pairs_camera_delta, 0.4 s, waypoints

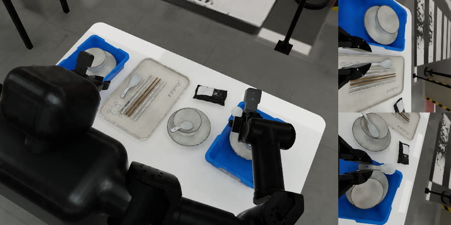R 253 43 1280, 0 -2 100, 98 17 1, 16. L -264 -124 1408, 40 -14 90, 84 45 -31, 29. Camera 1285, 0 -52 -86

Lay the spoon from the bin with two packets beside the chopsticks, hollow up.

R: position x=-42 y=-23 z=+24 rotation rx=+3.0 ry=+1.8 rz=+2.3 grip=-16 | L: position x=-39 y=-12 z=-45 rotation rx=-2.5 ry=-3.1 rz=+2.1 grip=+1
